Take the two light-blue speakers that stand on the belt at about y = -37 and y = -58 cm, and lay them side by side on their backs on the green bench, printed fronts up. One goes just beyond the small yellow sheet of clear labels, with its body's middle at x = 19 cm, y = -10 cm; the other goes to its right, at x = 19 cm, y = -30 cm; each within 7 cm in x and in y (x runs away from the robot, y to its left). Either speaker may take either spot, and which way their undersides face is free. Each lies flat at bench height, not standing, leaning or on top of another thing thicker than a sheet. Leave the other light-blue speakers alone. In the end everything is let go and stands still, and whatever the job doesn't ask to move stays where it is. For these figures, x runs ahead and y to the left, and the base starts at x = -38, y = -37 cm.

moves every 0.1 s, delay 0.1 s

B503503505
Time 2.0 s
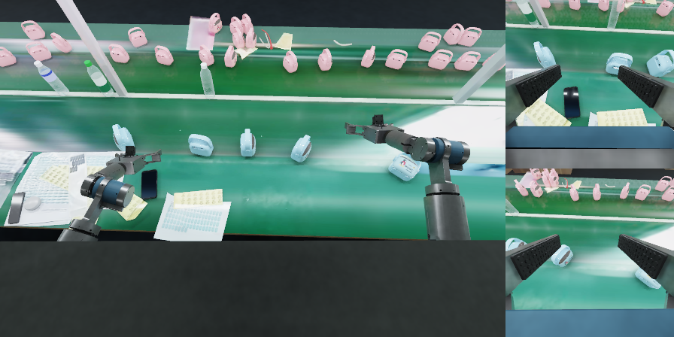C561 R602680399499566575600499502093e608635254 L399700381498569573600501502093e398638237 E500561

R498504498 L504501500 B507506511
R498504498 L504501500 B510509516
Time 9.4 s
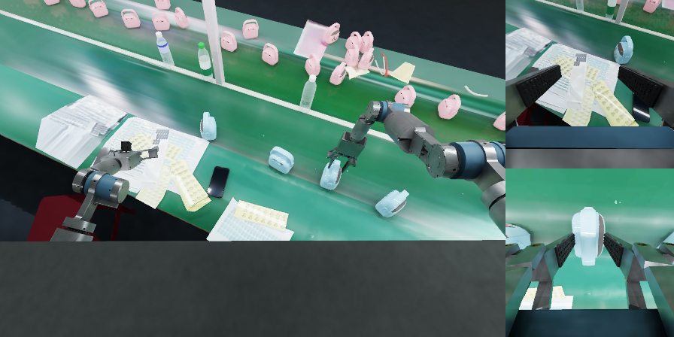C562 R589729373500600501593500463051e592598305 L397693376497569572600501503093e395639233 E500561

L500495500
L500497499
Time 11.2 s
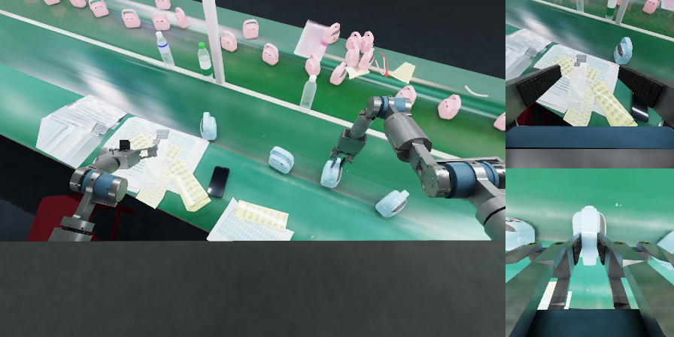C562 R586723372500600501597500475023e593609297 L397691376497569572600501503093e395639234 E500561

R476492487500464499490
R473495485500461499490
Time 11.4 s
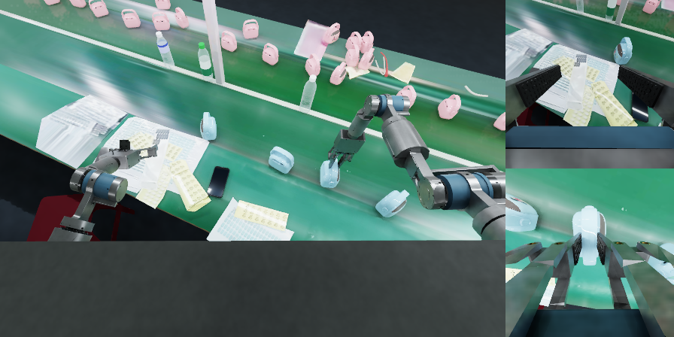C562 R582721370501600501600499502023e592613294 L397691376497569572600501503093e395639234 E500561

R472496486500460499490
R471497485500460498490
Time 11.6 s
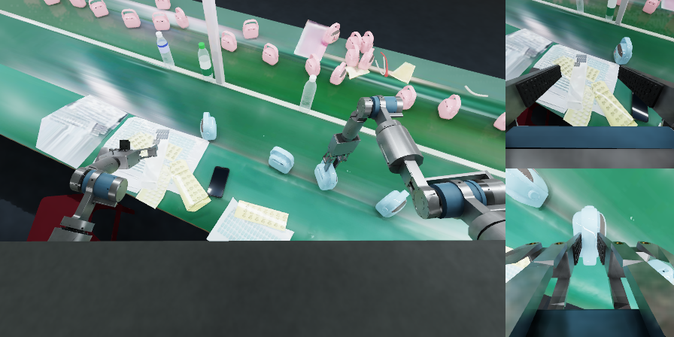C562 R576719367501600502595498532023e591616291 L397691376497569572600501503093e395639234 E500561

R471498485501460497490
R470499484503460497490e489518477
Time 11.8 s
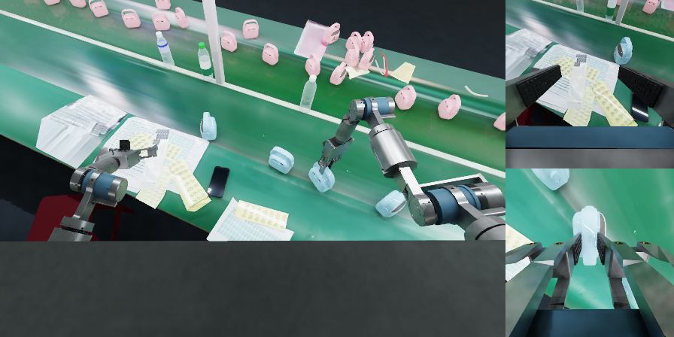C562 R570719365503600503581496559023e589619287 L397691376497569572600501503093e395639234 E500561

R469500484504460497490e491519474
R469501482505461496490
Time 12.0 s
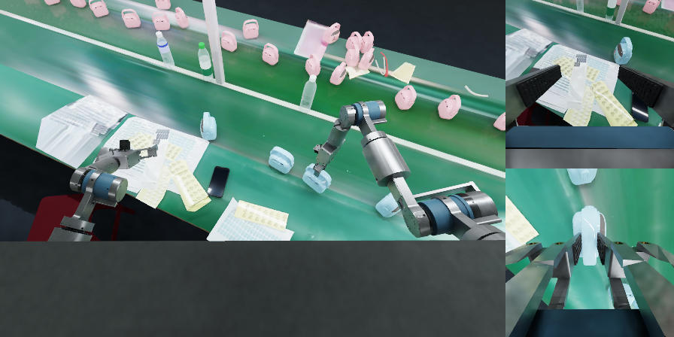C562 R564718361504600507559492580023e587623282 L397691376497569572600501503093e395639234 E500561

R468501482507461496490
R467501481510461497490
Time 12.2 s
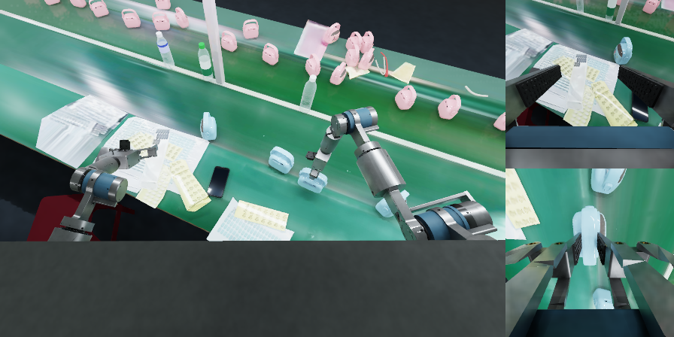C562 R557718358504599514532486593023e588628276 L397691376497569572600501503093e395639234 E500561

R467501481513462498490
R468503480517464500490
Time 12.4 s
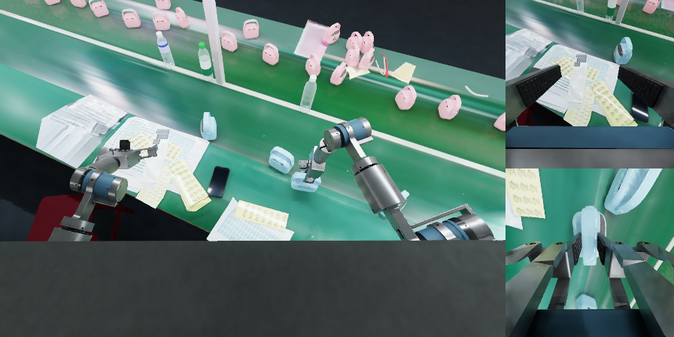C562 R550718355500597524504476597023e592632267 L397691376497569572600501503093e395639234 E500561

R468503480520465502490
R470507480524470506490
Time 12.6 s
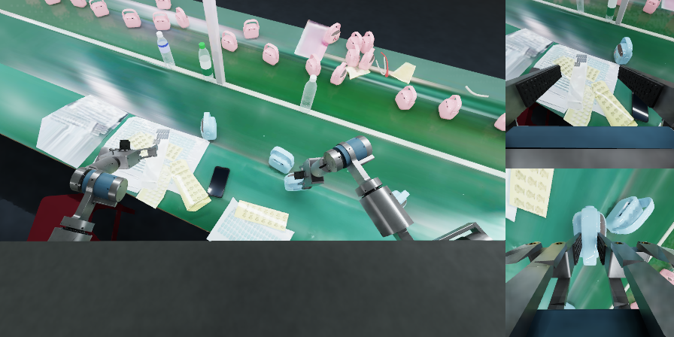C562 R543718352491592538480461590023e599636256 L397691376497569572600501503093e395639234 E500561

R470509482528474510490
R474515484529481513490
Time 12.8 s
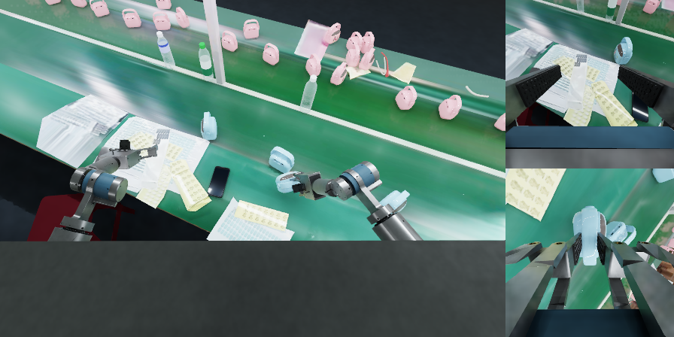C562 R537719349476581553467442574023e609637243 L397691376497569572600501503093e395639234 E500561

R485511489518491509490
R485512491518493509490
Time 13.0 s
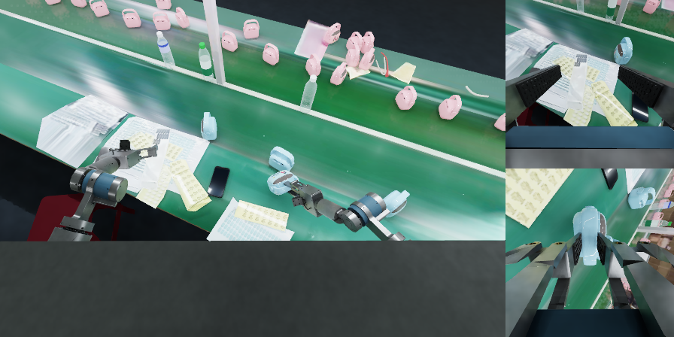C562 R535723347466571562466429562023e615637235 L397691377497569572600501503093e395639234 E500561

R485508495515494509490
R486518493516496510490
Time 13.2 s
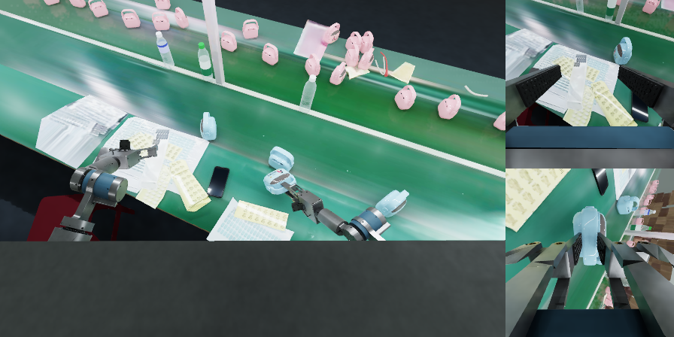C561 R531725348459560569468420551023e615638235 L397691380498569572600501503093e394639237 E500561

R488513498513498509490
R485518497514498509490
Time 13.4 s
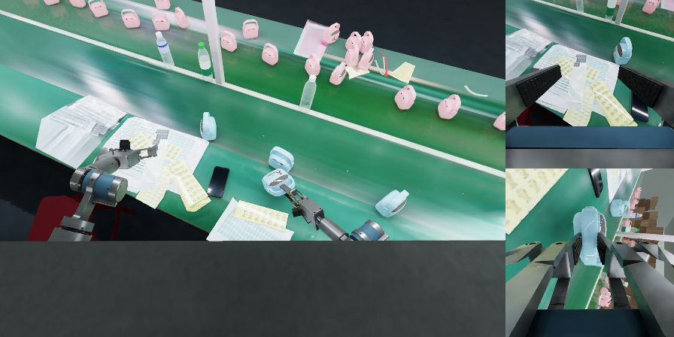C561 R529729348454549574473413542023e612638235 L397691380498569572600501503093e394639237 E500561

R487513498513498508490
R488513495507498505490
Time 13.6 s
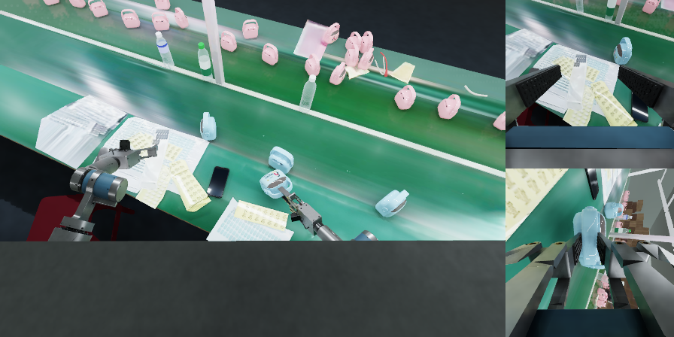C561 R527732348451539578478408532023e606639237 L397691380498569572600501503093e394639237 E500561

R492517498503499503490
R495515500
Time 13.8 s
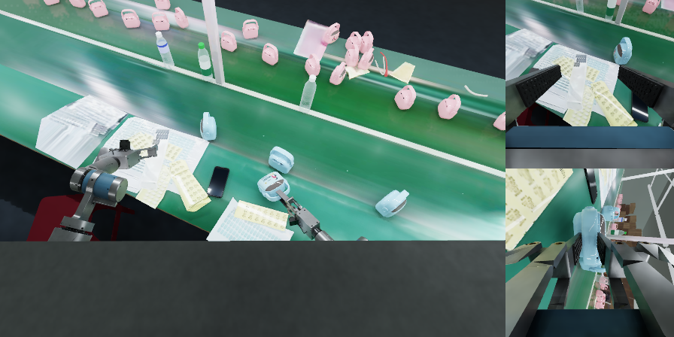C561 R527736348450536579480407530023e600640240 L397691380498569572600501503093e394639237 E500561

R495509500
R496504500
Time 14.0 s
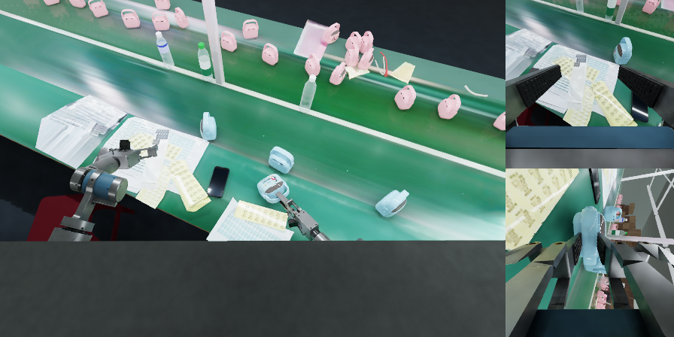C561 R526738348450535579480406529023e597640243 L397691380498569572600501503093e394639237 E500561

R497500499
R498499499
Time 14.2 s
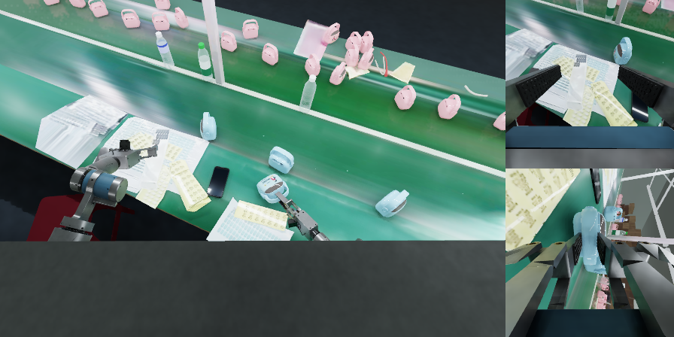C561 R526738348449535579480406529023e595640243 L397691380498569572600501503093e394639237 E500561

hold
hold
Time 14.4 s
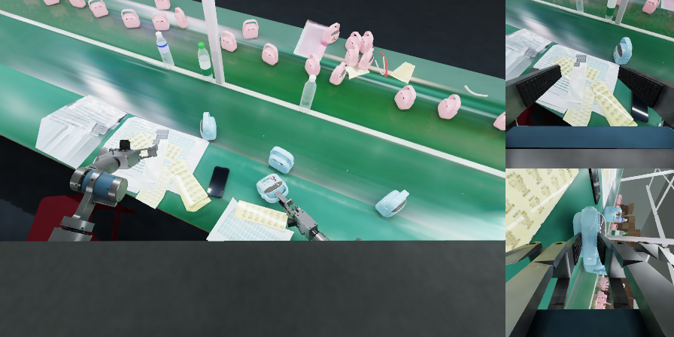C561 R526738349449535579481406529023e595640243 L397691380498569572600501503093e394639237 E500561

hold
R499500499500500500540
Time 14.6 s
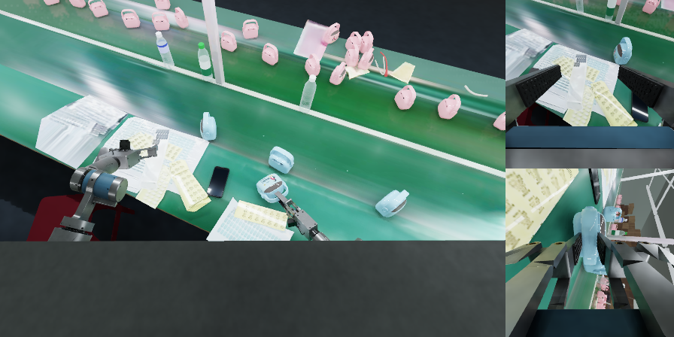C561 R526738349449535579481406529023e596640243 L397691380498569572600501503093e394639237 E500561

R500501499500500500540
R500501499500500500540
